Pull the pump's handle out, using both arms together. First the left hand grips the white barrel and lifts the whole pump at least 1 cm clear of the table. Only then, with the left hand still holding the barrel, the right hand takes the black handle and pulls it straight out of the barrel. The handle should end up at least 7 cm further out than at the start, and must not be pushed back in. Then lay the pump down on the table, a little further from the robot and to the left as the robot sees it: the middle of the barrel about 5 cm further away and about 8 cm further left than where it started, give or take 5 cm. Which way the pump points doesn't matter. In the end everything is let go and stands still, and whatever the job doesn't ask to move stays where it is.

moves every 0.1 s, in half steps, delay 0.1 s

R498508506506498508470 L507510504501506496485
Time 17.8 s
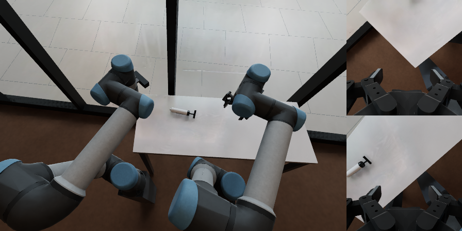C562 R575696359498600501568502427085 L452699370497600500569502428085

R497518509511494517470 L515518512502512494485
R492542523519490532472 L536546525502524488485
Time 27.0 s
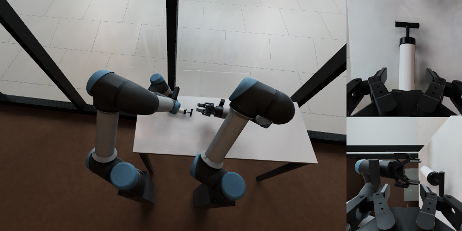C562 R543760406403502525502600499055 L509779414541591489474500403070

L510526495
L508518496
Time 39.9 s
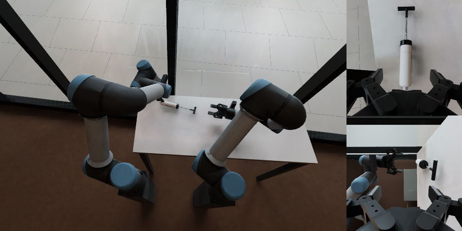C562 R561760403404502526502600499085 L489760426541591489473500404085

done
